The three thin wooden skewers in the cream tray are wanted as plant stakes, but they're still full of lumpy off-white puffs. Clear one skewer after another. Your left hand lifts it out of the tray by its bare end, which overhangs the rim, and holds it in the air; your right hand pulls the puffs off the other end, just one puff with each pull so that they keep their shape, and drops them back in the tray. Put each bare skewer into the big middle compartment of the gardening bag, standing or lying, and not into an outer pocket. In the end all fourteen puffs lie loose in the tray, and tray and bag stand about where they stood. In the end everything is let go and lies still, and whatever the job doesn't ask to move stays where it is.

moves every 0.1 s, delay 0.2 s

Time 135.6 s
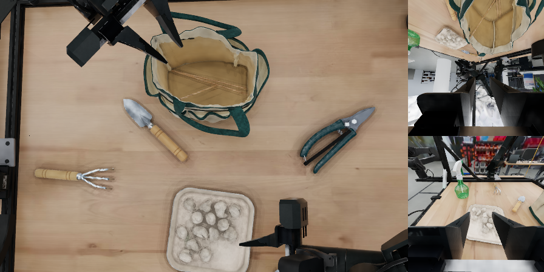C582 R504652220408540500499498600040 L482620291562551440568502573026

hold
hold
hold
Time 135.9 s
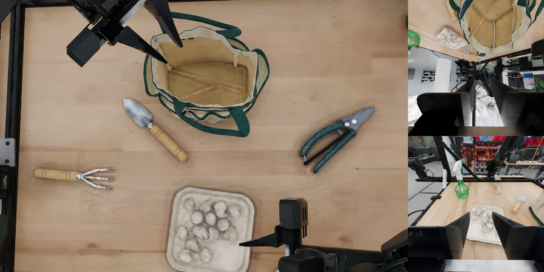C582 R504652220408540500499498600040 L482621291562551440568502573026

done
